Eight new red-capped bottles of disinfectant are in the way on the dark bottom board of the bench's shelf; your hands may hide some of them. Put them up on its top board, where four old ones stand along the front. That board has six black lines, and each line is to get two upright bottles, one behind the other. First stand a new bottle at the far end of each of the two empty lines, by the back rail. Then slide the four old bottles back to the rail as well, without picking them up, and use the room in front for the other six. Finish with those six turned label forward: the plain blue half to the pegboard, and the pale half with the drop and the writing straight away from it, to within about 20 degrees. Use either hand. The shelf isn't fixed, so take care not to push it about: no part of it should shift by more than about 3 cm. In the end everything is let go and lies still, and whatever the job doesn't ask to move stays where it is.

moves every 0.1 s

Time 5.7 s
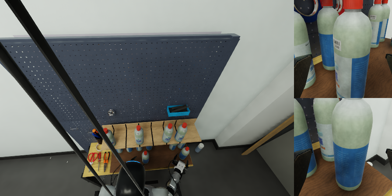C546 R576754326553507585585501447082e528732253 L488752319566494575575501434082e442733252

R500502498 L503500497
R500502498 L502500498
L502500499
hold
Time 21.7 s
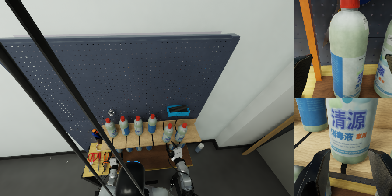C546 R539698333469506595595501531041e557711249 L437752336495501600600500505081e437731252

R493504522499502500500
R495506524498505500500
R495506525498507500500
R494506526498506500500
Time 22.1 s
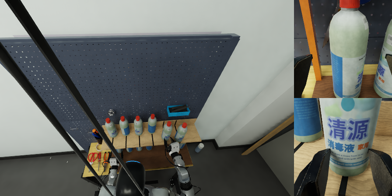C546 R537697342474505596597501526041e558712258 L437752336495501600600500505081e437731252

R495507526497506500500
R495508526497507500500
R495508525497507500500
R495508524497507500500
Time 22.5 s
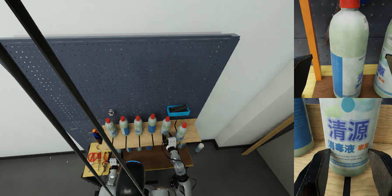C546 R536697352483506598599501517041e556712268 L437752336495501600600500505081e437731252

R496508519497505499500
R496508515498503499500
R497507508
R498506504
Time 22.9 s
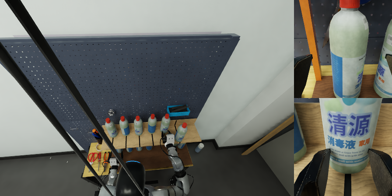C546 R536698355486507599599501514041e555712271 L437752336495501600600500505081e437731252

R500503492
R501502482
R509498464
R517493452
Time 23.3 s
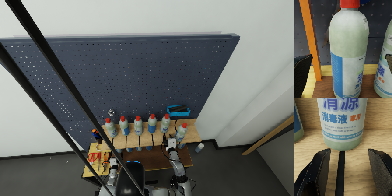C546 R541704344488513598599501512041e556712261 L437752336495501600600500505081e437731252

R526488450503500500500
R530483455506501501500
R537483471506503500500e495499468
R542486485505505500500
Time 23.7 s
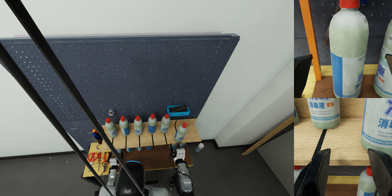C546 R553699332491508599600501509041e556711246 L437752336495501600600500505081e437731252

R538491495503506499500
R531498498500505500500
R516498500
R508499500
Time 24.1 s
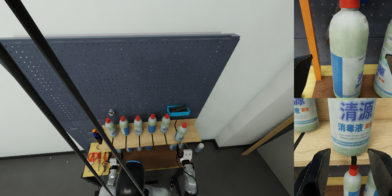C546 R560699331495508600600501505041e556710245 L437752336495501600600500505081e437731252

R502499500
hold
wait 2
R500499504 L499499510
R499499507 L498499519
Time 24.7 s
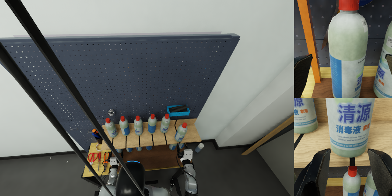C546 R561698332495507600600501505041e557710246 L438751339495500600600500505081e437732254

R497501514 L496501529
R497503520 L493503533
R497504524 L493504527
R498505526 L493505519
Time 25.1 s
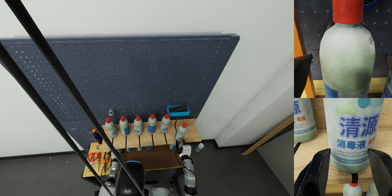C546 R560697339495506600600501505041e558710252 L438751349495500600600501505081e438732264

R498506526 L494504509498499500460
R497506527 L496501504499500500460
R498507527 L496500501500500500460
R498507527 L497499501500500500460
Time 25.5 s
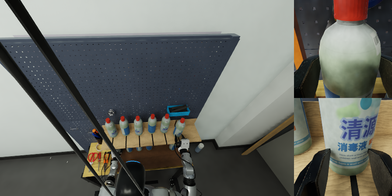C546 R560697348494506600600501506041e559709261 L437752351496501600600501504059e438732266

R498507526 L497499501500499500460
R498507525 L497499501500499499460
R498507520 L502497496500503500490
R498506516 L507494492501506500490
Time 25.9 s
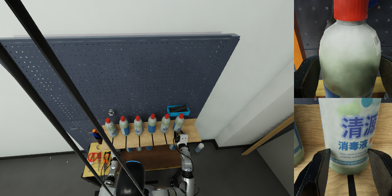C546 R560698356495507600600501505041e559708268 L437752350498502600600501502059e437732264

R498505509 L519487481502513500490
R498504504 L529481474502519499490
R498503492 L544470464503528499490
R499503483 L554460459505534498490
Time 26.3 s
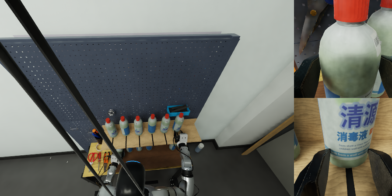C546 R560701355496510599600501504041e558709265 L448749336527508596596502473058e429728253

R494500462504498500540 L560447455506538497490
R489498447508496499540 L562440454507538496490
R480498442513494499528 L562434457506538495490e477477486
R474503445512492499509 L560431461505537494490e478480498
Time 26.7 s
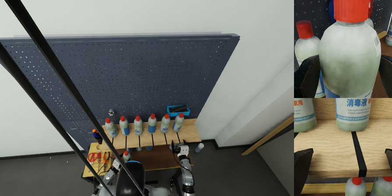C546 R557705337493504600600501507081e555713250 L466734321564507577577500436058e420720247

R468515462508491499500 L554422471505535493490
R465523477505491498500 L550418478504532493490
R456538497502488499500 L546414485502527492490
R450553508498485500500 L541414487500523491490
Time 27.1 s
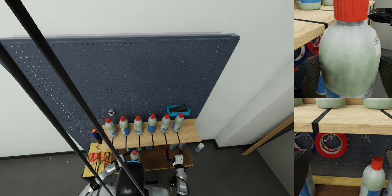C546 R546715331483499599599500517081e546720241 L483708315588501547547500412058e413714261

R445561518497484500500 L533420489498516490490
R443564521496484500500e475525527 L527425491497511490490
R440564522496484499500 L519435497497505490490
R440563521495484499500 L512442504497500491490
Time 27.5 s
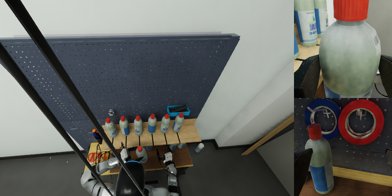C546 R529736340467502594594501533081e539728251 L494682311594494534534498406058e414705283

R446555516495486499500 L506450513497493491490
R451547512496487499500 L502451521499488491490
R462533507497490499500 L496456532501482493490
R470522504498493500500 L492460539502477494490
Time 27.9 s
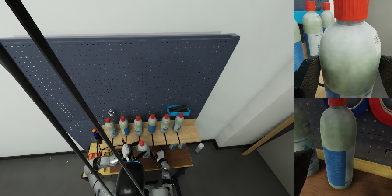C546 R517752345457508590590501543081e533731261 L496669316589491545545499411058e418695293

R480510501500495501500 L485474549501471498490
R484502500501496501500 L482486553499468502490
R487498500501496501500 L480498549497468504490
R487496500501497501500 L481502542496471503490
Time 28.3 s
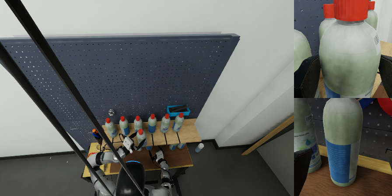C546 R515754345456509589590501544081e532731262 L492668332569498573573503431058e422689299

R487496500501497502500 L484503529496478501490
R488495501501497502500 L487499521497484500490
R490496501501497501500 L492492511500490497490
R494496501 L495488507501495496490
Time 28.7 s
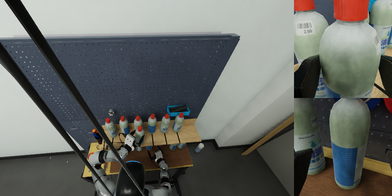C546 R513754345454508588589501546081e532731263 L490673338556506583583504444058e424688301

R497498500 L496485504503497495490
L496484503503498495490
L496484503503498495490
L496484503503498495490
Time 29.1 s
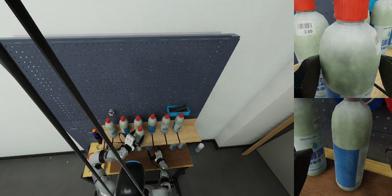C546 R512753345453508588588501547081e532731263 L490672338555505583583503444058e424687301

L496485503503498495490
L497490502502499497490
L498494501
L499497501
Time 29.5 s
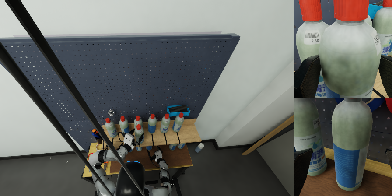C546 R512753345453508588588501547081e532731263 L489669339554502584584501446058e424687301

hold
hold
hold
R496500510 L500501499500503500490
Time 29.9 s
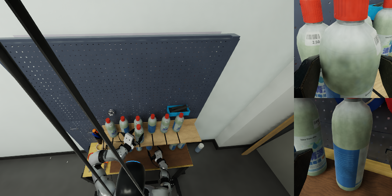C546 R512753346453507588588501547081e531731264 L489669339555502584584501445058e424687300

R492500519 L500502498500506500490
R487502528 L499505497500511500490
R485505530 L500507497500514500490
R488507524 L500507497500514500490
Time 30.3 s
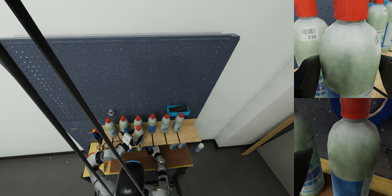C546 R507751356452506588588502548081e529730273 L489671338565503576576501435058e420689297

R492508517 L501506497501513500490
R498507508499501499460 L501504498501510500490
R500504503499501499460 L501504499500507499490
R502502500500501499460 L500502499500504499490e501508500
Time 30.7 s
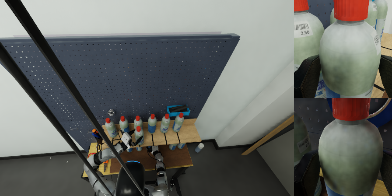C546 R506752359453506588588502547058e527728278 L489673337573502568568501427058e418691295

R500502500499500499460
R500502500499500499460 L500501500500501500519
R500502500499500499460 L501501500499500500519
R503499495499498500490 L501502499499500499515
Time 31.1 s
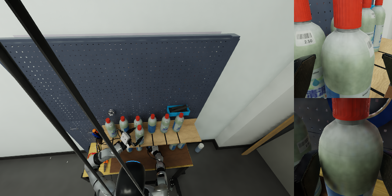C546 R506752359453507588588502547058e527728277 L488670337573498568568501427075e419692295

R506497490498495500490 L502511499496501502500
R511489478497490501490 L502510501497492502500
R515483470496487501490 L503506503498482502500
R519471458497482502490 L503504502499476501500
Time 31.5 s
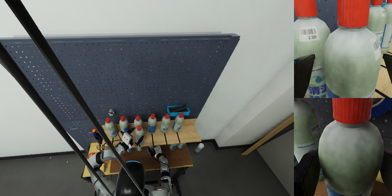C546 R511752349443514581582505557058e534729269 L489671339563499578578501437075e422692298

R520460451498479503490 L500505502498473501500
R522445447502478503490 L498506501498482501460
R523436448505479503490 L498506500498492502460
R523429456506481503490 L497505501499498501460
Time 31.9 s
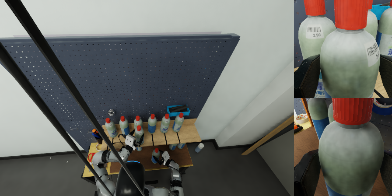C546 R519741328425519563565510575058e548722255 L489671339548499588588500452059e428691303

R524426463506483502490 L499505500499499501460
R525418478507487502490 L499504500499499501460
R526413488506490501490 L499505501499499502460
R527410499506495501490 L501504500499509502490
